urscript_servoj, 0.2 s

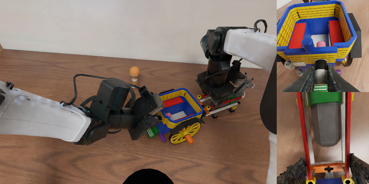R joints 8 123 103 -66 12 71, 431 -228 104, 11 -20 -97, -90 -44 -1, 57. L joints -32 94 37 24 23 20, 313 -30 111, 43 -75 -50, -89 -45 -9, 15. Camera -25 2 567, 70 4 -71, 9 -100 3
servoj([0.1434, 2.1405, 1.7945, -1.1434, 0.2018, 1.2351]) # right
rq_move(97) # right
servoj([-0.5538, 1.6480, 0.6538, 0.4207, 0.4086, 0.3422]) # left
rq_move(213) # left

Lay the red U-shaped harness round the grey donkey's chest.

servoj([0.1368, 2.1477, 1.7940, -1.1421, 0.2045, 1.2247]) # right
rq_move(111) # right
rq_move(231) # left
